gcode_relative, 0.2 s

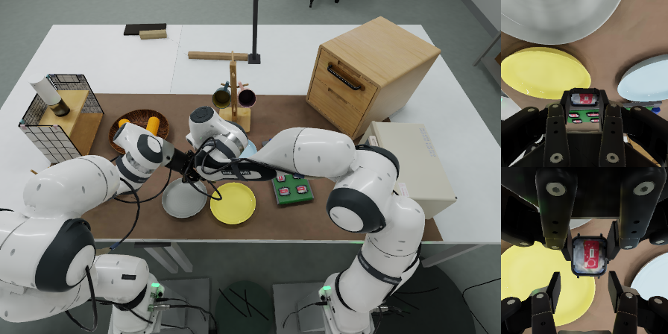R 387 113 120, 0 0 -100, 100 2 0, 53. L 391 152 117, 2 -65 -76, 100 2 0, 37. Camera -156 -12 1037, 53 -2 -85, -1 -100 2

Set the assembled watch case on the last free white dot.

T1 G91 G1 X-0.2 Y0.4 Z0.3 A0.0 B0.0 C0.0 S52.3
T2 G91 G1 X0.0 Y0.0 Z0.0 A0.0 B0.0 C0.0 S0.0
